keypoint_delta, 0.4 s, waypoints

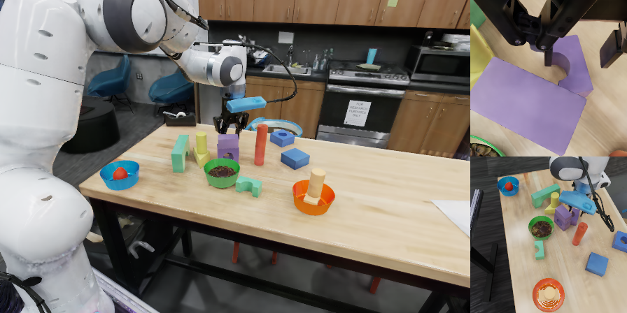R -9 433 882, -2 100 -2, 86 3 51, 54. Camera 505, 1 50 86, 100 -2 0

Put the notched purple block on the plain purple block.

R502538502509503507501499503
